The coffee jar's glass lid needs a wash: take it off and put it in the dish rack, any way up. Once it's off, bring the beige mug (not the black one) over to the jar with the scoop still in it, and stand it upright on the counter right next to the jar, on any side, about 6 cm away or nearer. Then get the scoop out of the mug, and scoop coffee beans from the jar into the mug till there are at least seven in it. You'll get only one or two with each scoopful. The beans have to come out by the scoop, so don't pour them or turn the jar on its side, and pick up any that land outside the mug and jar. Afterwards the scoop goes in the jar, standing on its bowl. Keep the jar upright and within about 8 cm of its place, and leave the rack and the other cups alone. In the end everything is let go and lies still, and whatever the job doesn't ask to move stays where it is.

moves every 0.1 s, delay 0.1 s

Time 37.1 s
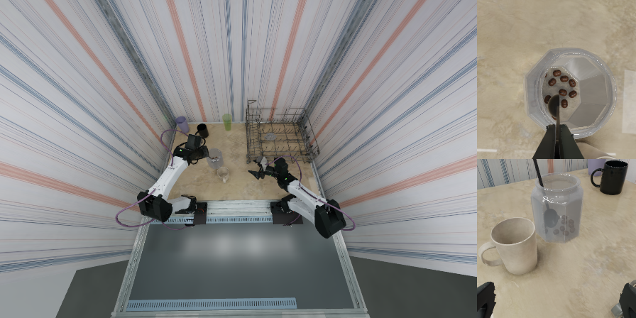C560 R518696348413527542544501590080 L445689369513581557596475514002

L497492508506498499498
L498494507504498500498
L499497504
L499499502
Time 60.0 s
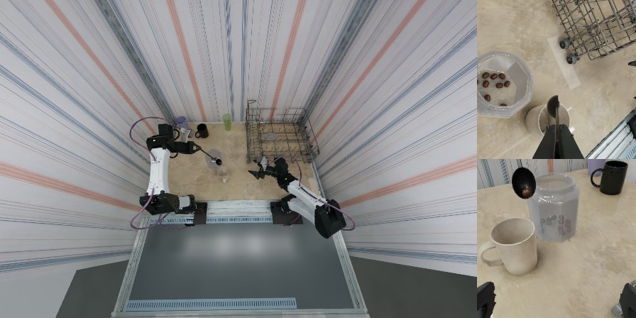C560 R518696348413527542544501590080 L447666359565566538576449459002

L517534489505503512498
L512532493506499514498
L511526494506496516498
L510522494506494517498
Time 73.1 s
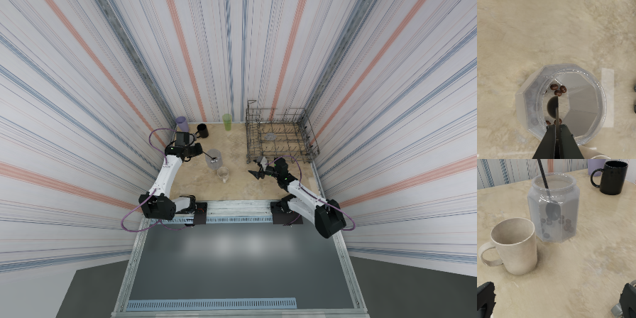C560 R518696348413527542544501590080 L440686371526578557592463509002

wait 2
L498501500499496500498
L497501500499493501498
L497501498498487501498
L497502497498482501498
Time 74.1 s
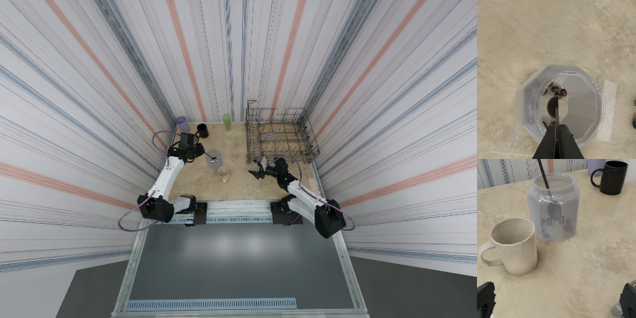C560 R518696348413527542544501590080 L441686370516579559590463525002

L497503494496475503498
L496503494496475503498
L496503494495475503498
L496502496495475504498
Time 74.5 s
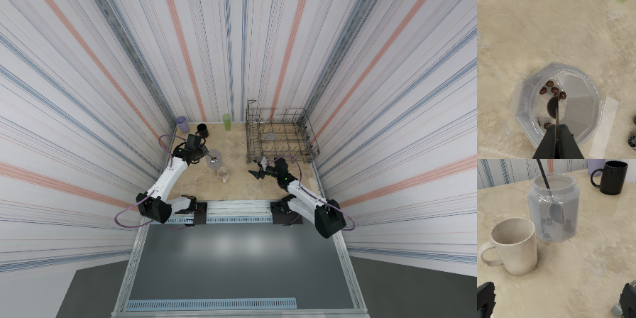C560 R518696348413527542544501590080 L444686369506580560584463541002

L497502497495476504498
L497502496495476505498
L497502495495476505498
L498501495495476506498
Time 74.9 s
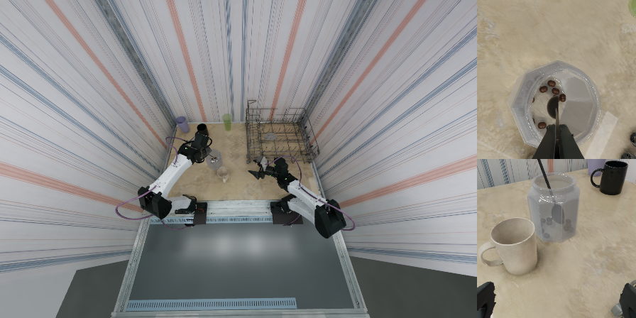C560 R518696348413527542544501590080 L446687369495582558575464556002

L498501495496478506498
L498502496496479507498
L496502496496484507498
L496501498497488507498
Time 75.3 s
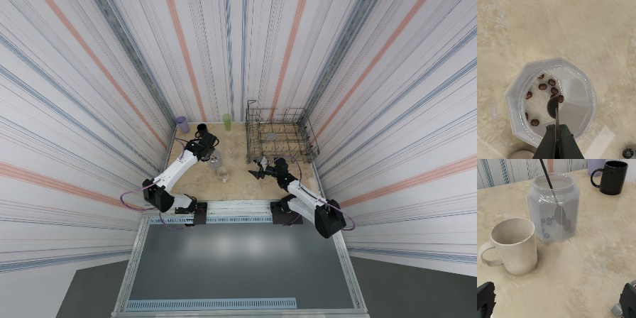C560 R518696348413527542544501590080 L449687369486583554564466569002

L494500497497492507498
L494500497497494507498
L493500497497496507498
L493501496497497507498
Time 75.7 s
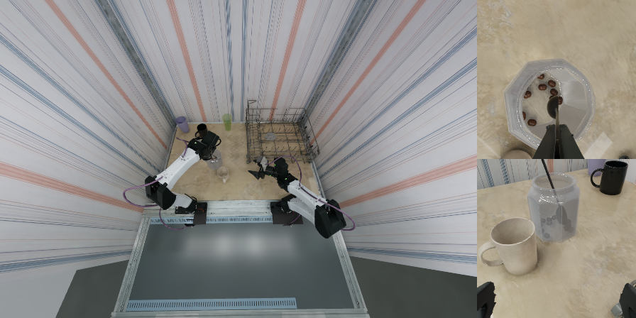C560 R518696348413527542544501590080 L450687369483583553560466572002

L494501496497497507498
L494501496497497507498
L494501497498498506498
L495501497498498505498
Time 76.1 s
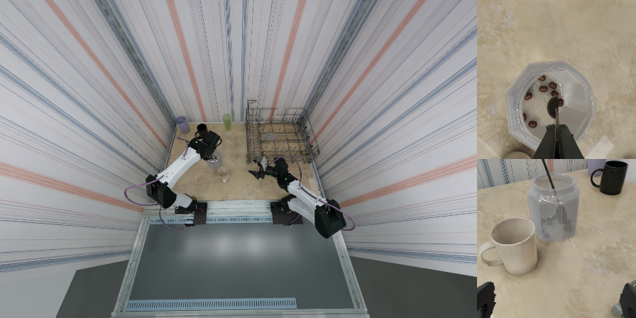C560 R518696348413527542544501590080 L449687369481583552560468573002

L496500497499499503498
L498500498
hold
hold
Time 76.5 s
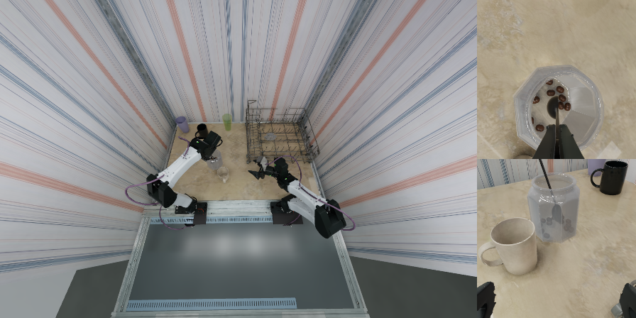C560 R518696348413527542544501590080 L448687368477583551560471575002

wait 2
L501502500
L502503499499501500498
L504507499498502501498
L505510499497502502498
L505513501496502502498
L504516503495501503498
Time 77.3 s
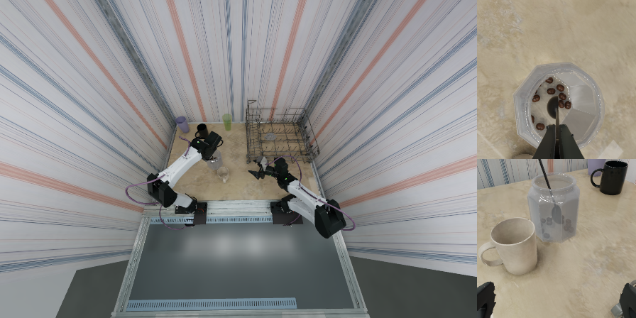C560 R518696348413527542544501590080 L449688368477583550561472574002

L504515505495500503498
L504514505496500502498
L505508506
L506503507
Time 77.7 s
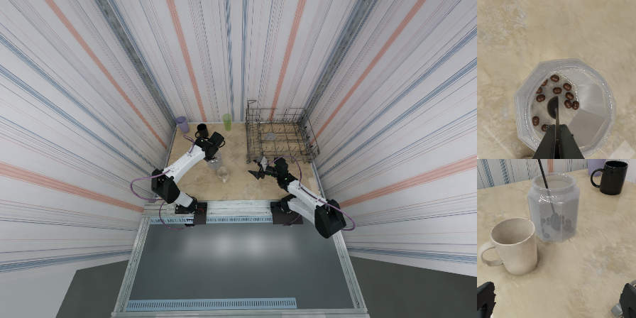C560 R518696348413527542544501590080 L450692369474585546562478575002

L508503509499501500498
L510503510
L510503510
L510503510
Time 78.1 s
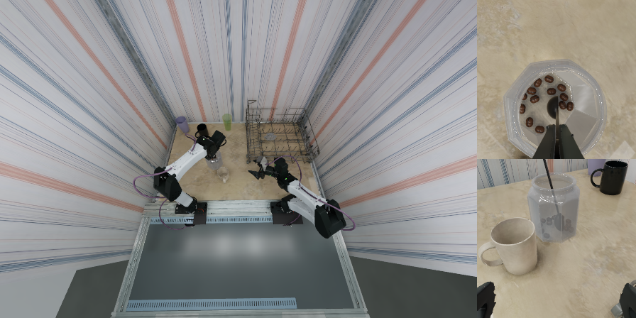C560 R518696348413527542544501590080 L452692372474585546562478575002

L508503508
L506503506
L504503503
L503503501
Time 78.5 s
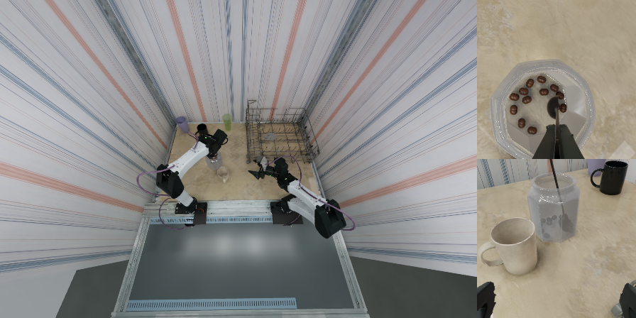C560 R518696348413527542544501590080 L453692374474585547562478575002

L503503501
L503503501
L502503501
L502503500
L502503499
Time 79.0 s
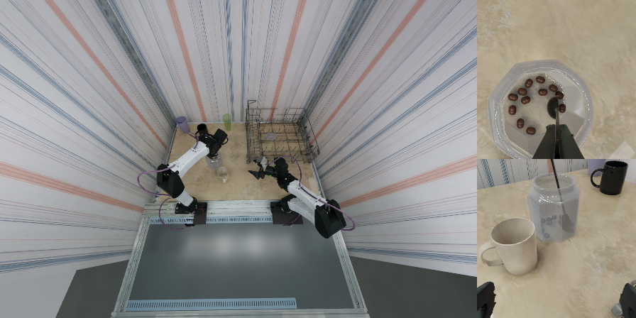C560 R518696348413527542544501590080 L454692375474585547562478575002

L502503500
L502503500
L501503499
L501503499
L501503499
L501503499
L501503499
L501503499
L501503499
L501503499
L501503499
L501503499
L501502499
L501502499
L500502499
L500502499
L500502499
L500502499
L501502499
L502502500
L504501502499501500498
L506501504
L506501505
L506501505
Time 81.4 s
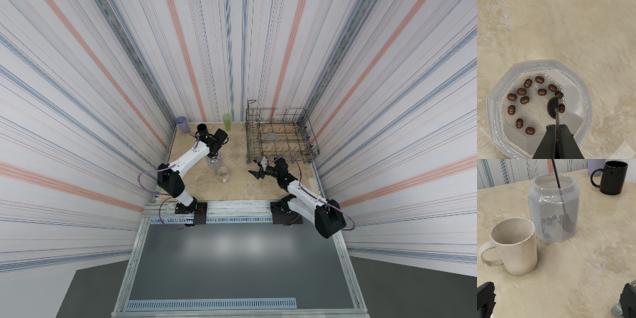C560 R518696348413527542544501590080 L454692375474585547562478575002

L504502503
L504501503
L503502502
L503501502
L503502502
L503502502
L503501502
L503501502
L504501502
L505501503
L506500504500501499498
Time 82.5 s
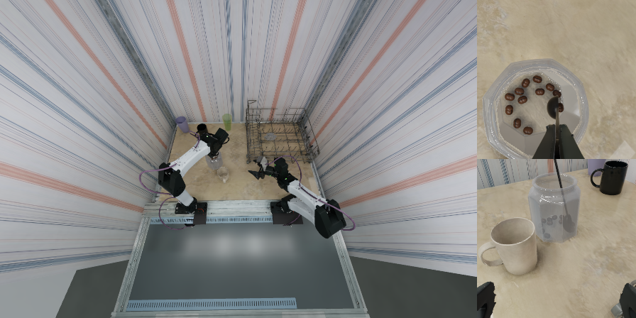C560 R518696348413527542544501590080 L455692376474584547563478575002

L506500505
L505497505501501499498
L505494504502501498498
L504492503502501498498
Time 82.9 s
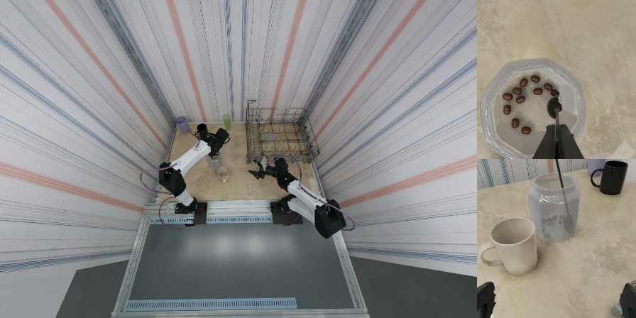C560 R518696348413527542544501590080 L456692376474584547563478575002

L504490503503501498498
L501488500503501497498
L498485498504500497498
L495484495504500497498
L493482493505500496498
L493481493505500496498
L494480495506501496498
L493479496507504496498
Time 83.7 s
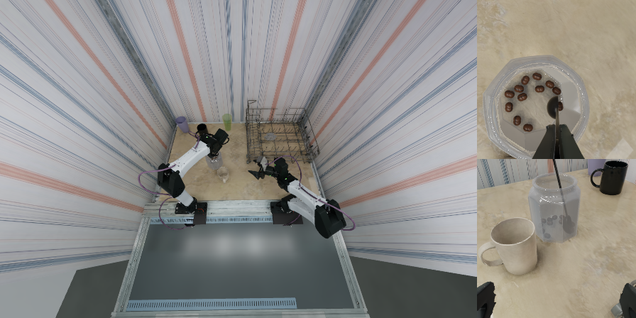C560 R518696348413527542544501590080 L455692375476585547563477574002

L491478494508507496498
L487477490510512496498
L484475488511515497498
L479474488513515497498
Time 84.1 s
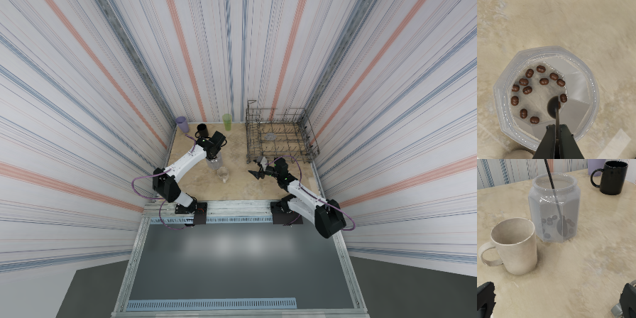C560 R518696348413527542544501590080 L454692370482586549567475570002

L478473489514515498498
L479473493514511498498
L481473496514508498498
L487476500511505499498
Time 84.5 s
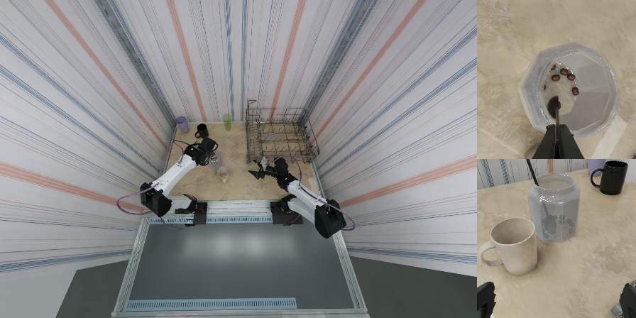C560 R518696348413527542544501590080 L447691364491583555574468559002

L491479503510503500498
L494480505508502500498
L493480505508501500498
L493480504508501500498
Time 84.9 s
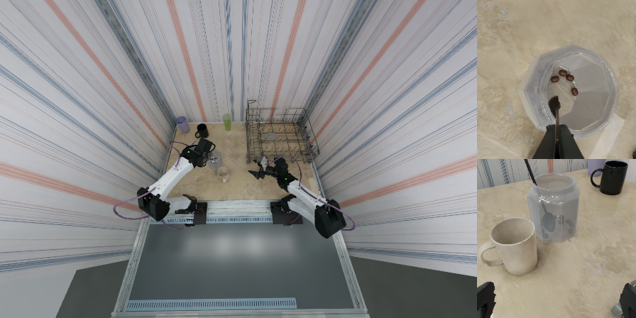C560 R518696348413527542544501590080 L447690363493583556575468557002

L493480504508501500498
L494481504508500500498
L496485505507499500498
L498490505505499500498
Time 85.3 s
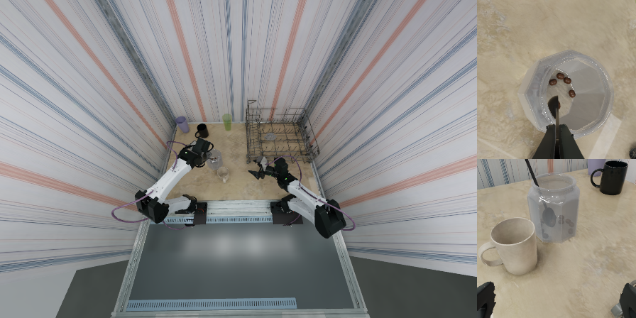C560 R518696348413527542544501590080 L446687363495580559576465555002

L498493505504499501498
L498495504503499501498
L498495503
L498496502
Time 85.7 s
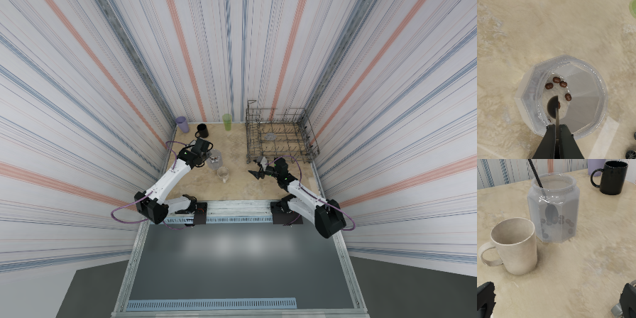C560 R518696348413527542544501590080 L445686364494579561576464554002

L499497501
L500497501
L501498501
L501498500
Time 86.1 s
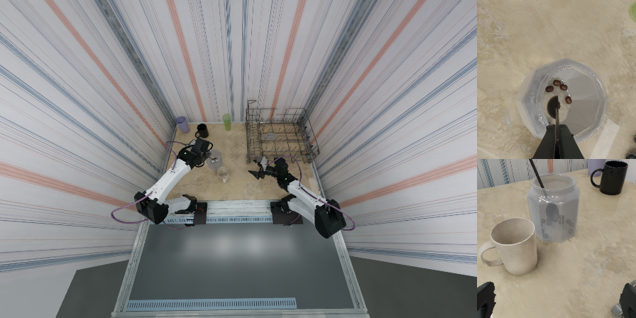C560 R518696348413527542544501590080 L445686364493578562576464554002

L501498500
L501498500
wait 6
L500497499500502498498
L500493498501505497498
L496482497503509493498
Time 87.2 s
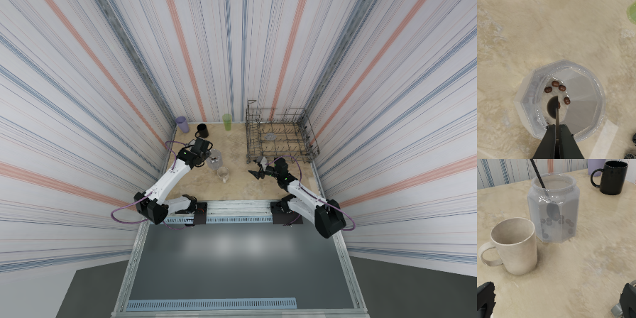C560 R518696348413527542544501590080 L445685364494578562576463554002

L493474496505512490498
L491467496507515490498
L494465495507518490498
L499464495507522493498
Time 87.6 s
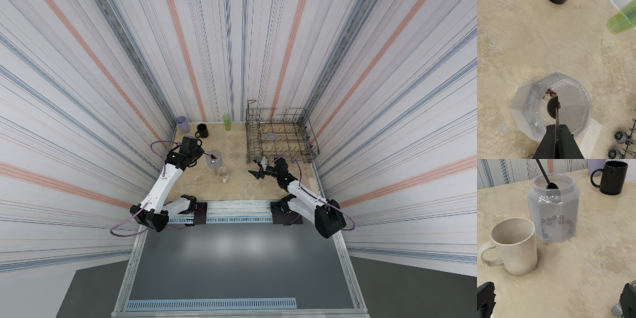C560 R518696348413527542544501590080 L438675364503573569575453547002

L503463494506525496498
L512472486503526498498
L519482477501527499498
L527497467498527499498
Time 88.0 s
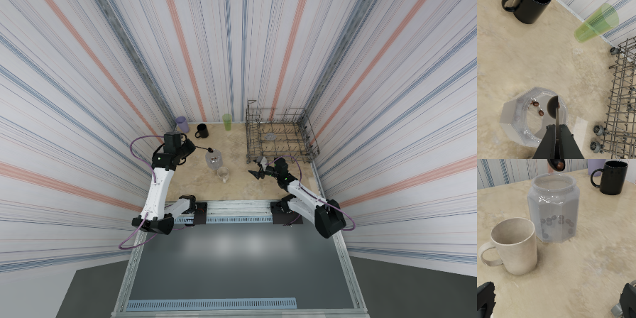C560 R518696348413527542544501590080 L435661363515564575579446530002

L530504460497526499498
L532512461497524499498
L533519463497522499498
L531535469495520501498
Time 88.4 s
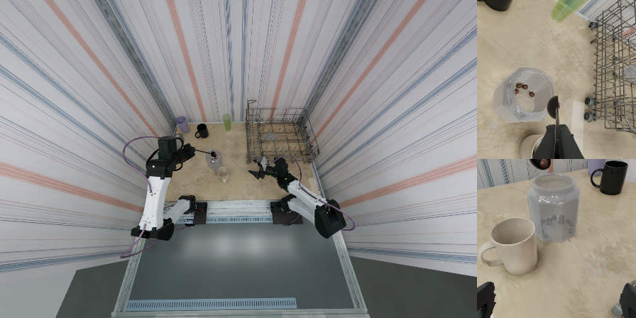C560 R518696348413527542544501590080 L440658353529561574584447511002

L527547475493516502498
L522549485493510506498
L518544493496505510498
L517535501498500513498
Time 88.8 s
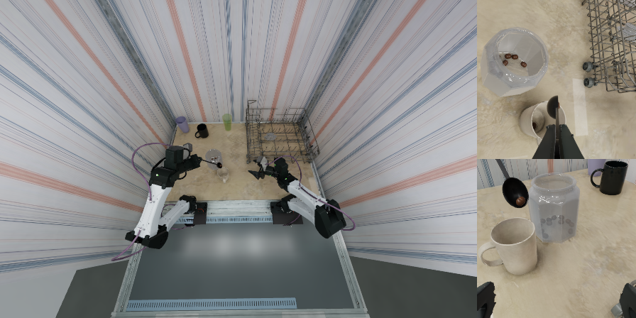C560 R518696348413527542544501590080 L448669344538566565587451499002

L514531505499496514498
L514523506500494515498
L513520506499493516498
L516518506498493518498
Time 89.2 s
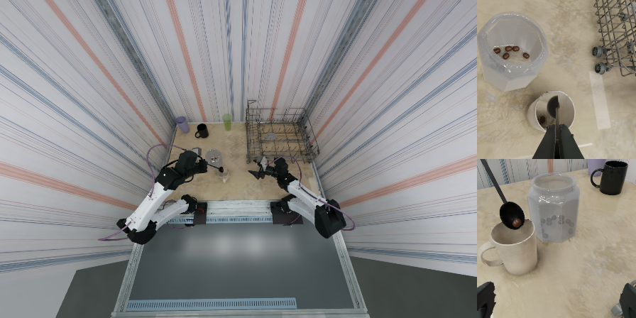C560 R518696348413527542544501590080 L455674342532569565593463493002

L517513505499493519498
L517507502500494519498
L515506500500494520498
L512508499499494521498
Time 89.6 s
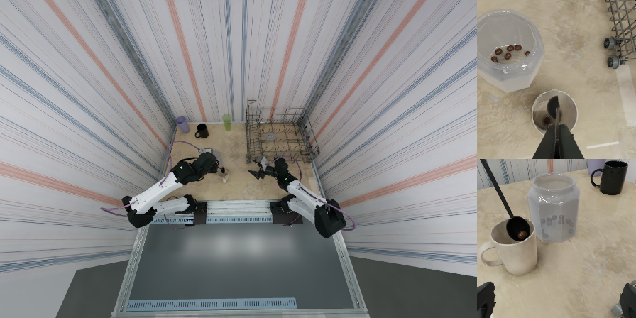C560 R518696348413527542544501590080 L465677343520574564598480493002

L511509498499495521498
L510510497499495522498
L509510495498496522498
L508508495498496521498
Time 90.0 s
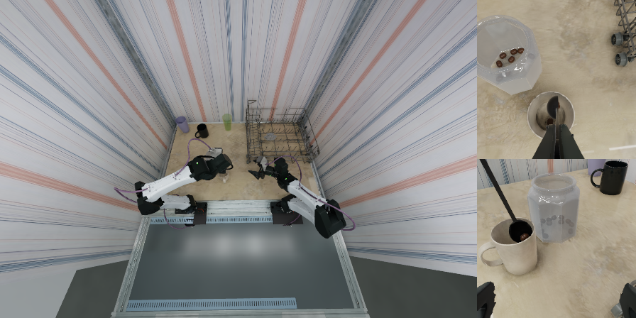C560 R518696348413527542544501590080 L473677343507576565600496493002

L505506494498497520498
L501502494498497517498
L498498494498498515498
L490488495498499509498
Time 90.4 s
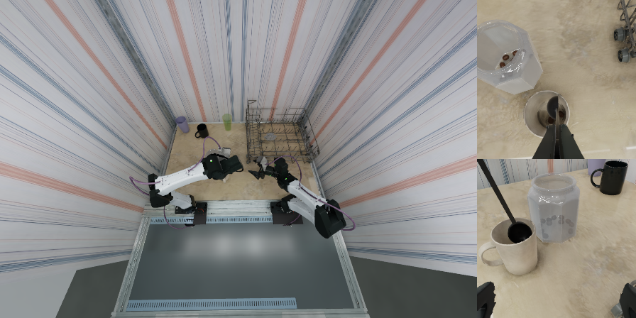C560 R518696348413527542544501590080 L480675342499576565600507493002

L483481495497499504498
L476476497497498499498
L472473498496498495498
L464474504496495492498
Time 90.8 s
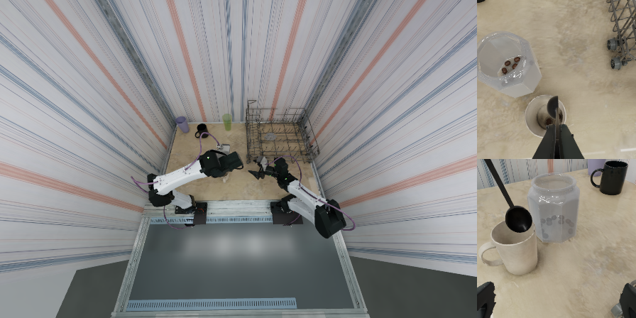C560 R518696348413527542544501590080 L478665343503575566600501495002

L462478508495493490498
L462485512495491491498
L465489514494491491498
L469494521495491494498
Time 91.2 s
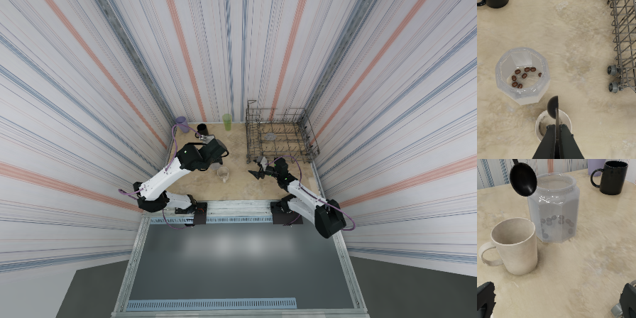C560 R518696348413527542544501590080 L466655348505574568599487507002

L472497529496491495498
L474501537497490497498
L477503545497489498498
L488517542496487499498
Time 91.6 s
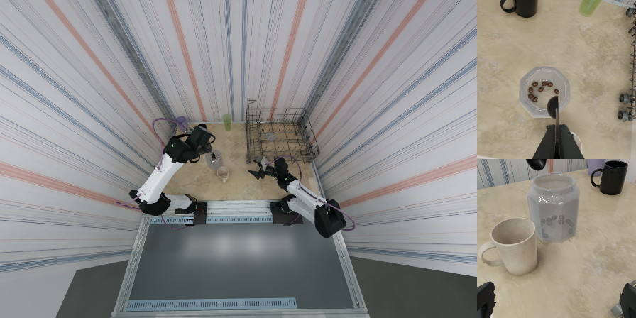C560 R518696348413527542544501590080 L452651358497573568595481524002

L497531537494485499498
L508547526493485498498
L510558520492482497498
L508561515493483496498
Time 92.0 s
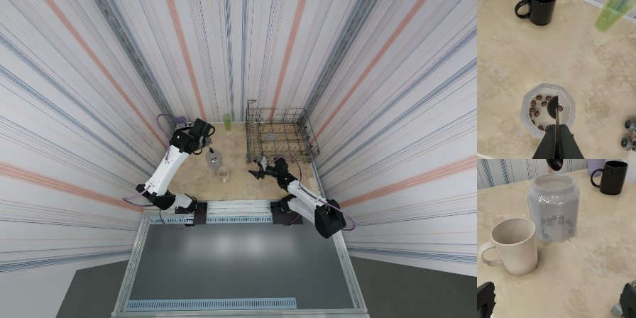C560 R518696348413527542544501590080 L450657368489575565591481538002

L508558513496485494498
L505552510499488492498
L504548507501490491498
L501542504503491490498
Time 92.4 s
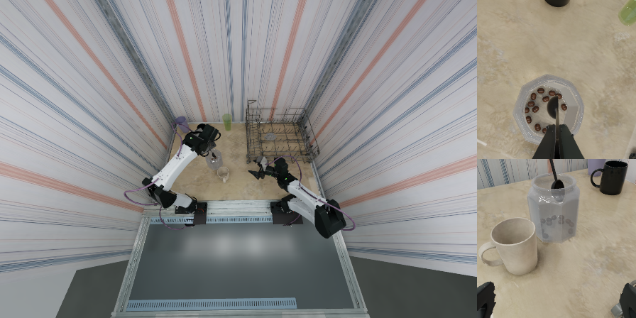C560 R518696348413527542544501590080 L451676371484579558584480551002

L500537500504492489498
L498530498502493491498
L497526497500495493498
L499519498498496495498
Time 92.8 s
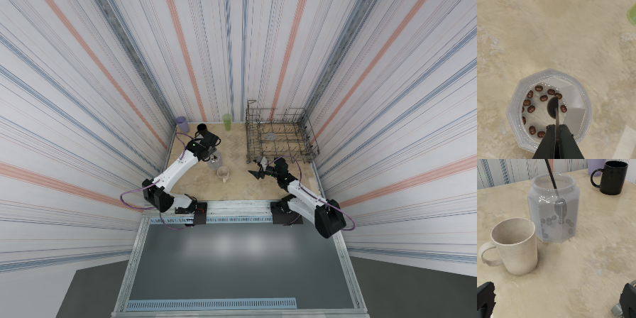C560 R518696348413527542544501590080 L450683370485578560580474554002

L499516497497498497498
L500513497497498497498
L499513496497498498498
L499513495496499498498
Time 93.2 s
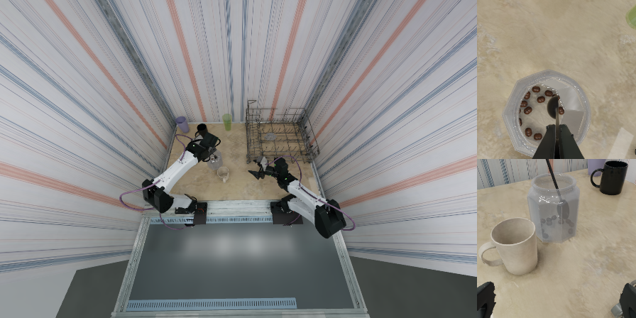C560 R518696348413527542544501590080 L450684371486578561578471555002

L499514495496499498498
L499512495497499499498
L500507497
L500503499
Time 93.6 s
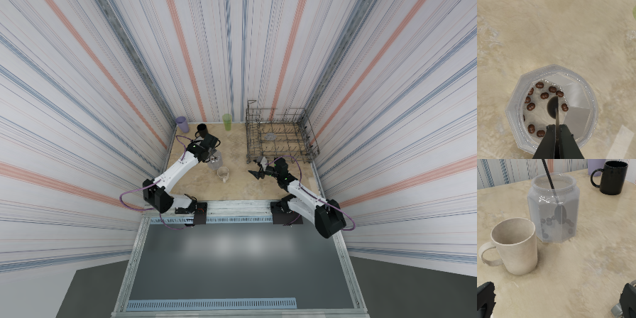C560 R518696348413527542544501590080 L450687370486580559578472557002

L501500500
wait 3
L502502500499501501498
L503504501
L505508504497501502498
L507511506496501503498
L508515507494501503498
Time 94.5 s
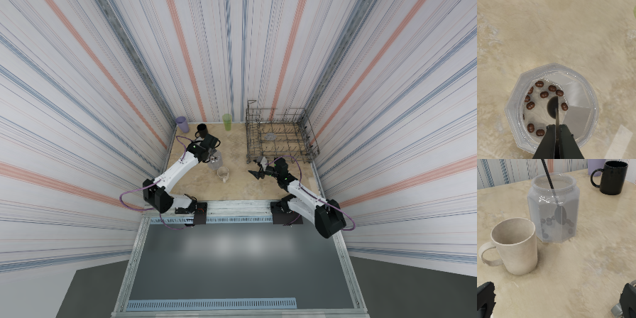C560 R518696348413527542544501590080 L450688370486580559577472557002

L509517509494501504498
L509512509495501503498
L509507510497501502498
L511504511498502501498
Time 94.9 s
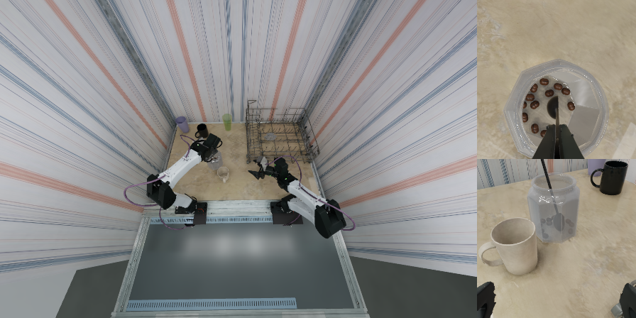C560 R518696348413527542544501590080 L451692371484582555578477558002

L513504511498502501498
L515504512498502501498
L517504512497503502498
L516504510497503502498
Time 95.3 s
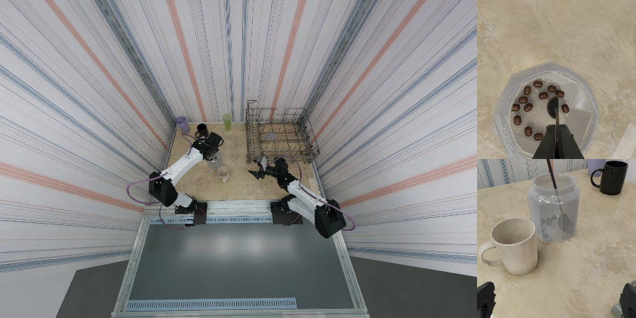C560 R518696348413527542544501590080 L453692374484582555578477558002

L513504507497503502498
L509504504498502501498
L508504503498502501498
L508504503498502501498
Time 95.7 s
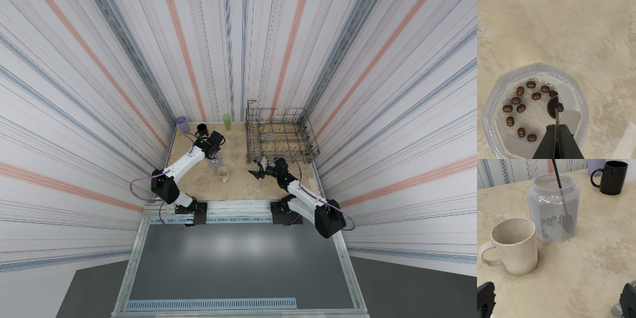C560 R518696348413527542544501590080 L454692375484582555578477557002

L508504503498502501498
L508504503498502501498
L506504502498502501498
L504504500
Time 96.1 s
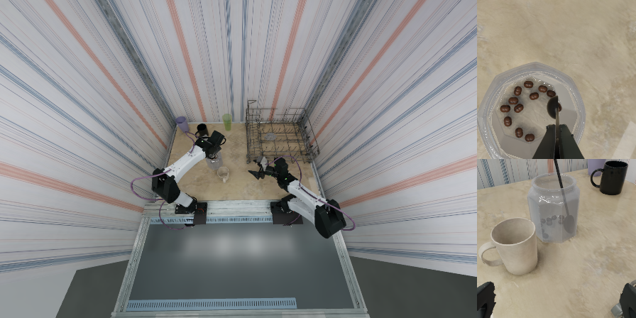C560 R518696348413527542544501590080 L456692376484582555579477557002

L502504499
L502504499
L501504499
L501504498
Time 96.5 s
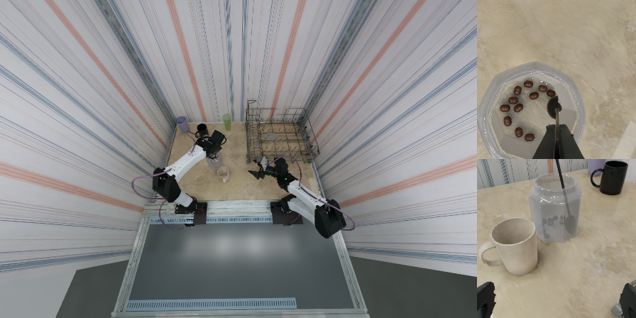C560 R518696348413527542544501590080 L456692377484582555579477557002

L500504498
L500504498
L500503498
L499502498
L499499497499500500498
L498497497500500500498
L497494496501500499498
L497492495
L494490492502500498498
L491488489503499498498
L488486486503499497498
L485485484504499497498
L485484486505498498498
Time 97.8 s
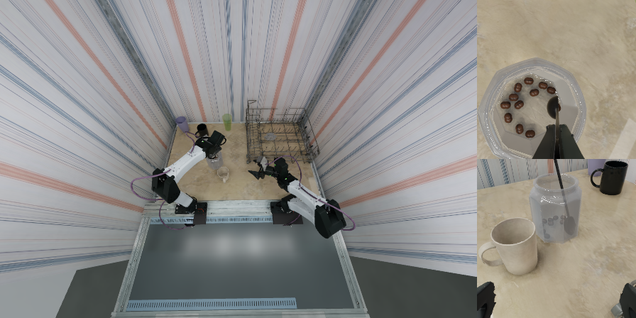C560 R518696348413527542544501590080 L456692375486582555579476556002

L486485489505498499498
L485486490505498498498
L482487489505499497498
L476485484506499495498
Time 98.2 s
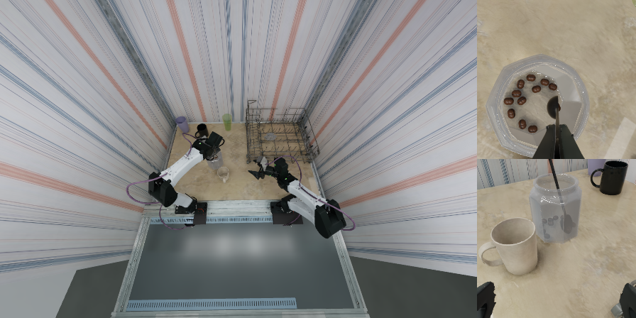C560 R518696348413527542544501590080 L455691372489582556579474555002

L472482483508499493498
L471481486509498494498
L475482490509498495498
L484486496508498497498
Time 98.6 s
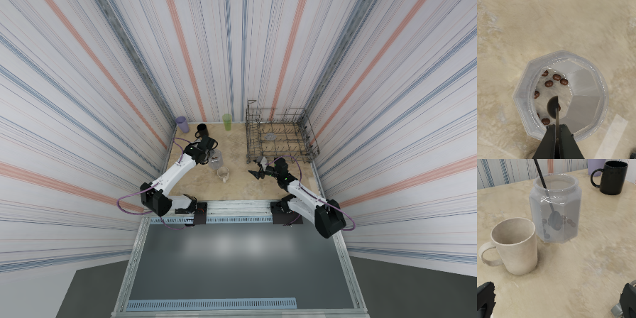C560 R518696348413527542544501590080 L449689366492582557577468555002

L489489499507498498498
L492490501506499499498
L492489502507499499498
L491488502507498499498
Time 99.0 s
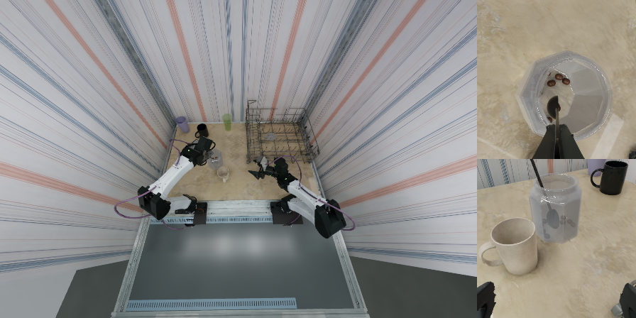C560 R518696348413527542544501590080 L447689365493582558577467555002

L491488502507498499498
L492488502506498499498
L495492502504499500498
L497497502
